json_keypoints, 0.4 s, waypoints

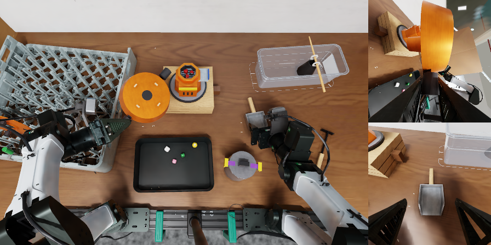R 313 -236 69, 77 16 -62, 20 -98 0, 89. L 263 202 212, 46 -87 -16, -24 -30 92, 24. Camera 64 35 789, 33 1 -94, 1 -100 0
{"right": {"points": [220.5, -254.7, 143.0, 301.8, -182.4, 68.7, 323.7, -289.5, 68.7]}, "left": {"points": [208.6, 306.5, 231.7, 258.1, 194.9, 232.5, 268.8, 208.2, 191.5]}}

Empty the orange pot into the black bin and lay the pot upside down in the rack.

{"right": {"points": [220.4, -254.8, 143.1, 301.8, -182.1, 68.9, 323.7, -289.8, 68.8]}, "left": {"points": [238.5, 338.0, 249.2, 301.8, 236.6, 235.0, 303.3, 242.2, 215.8]}}
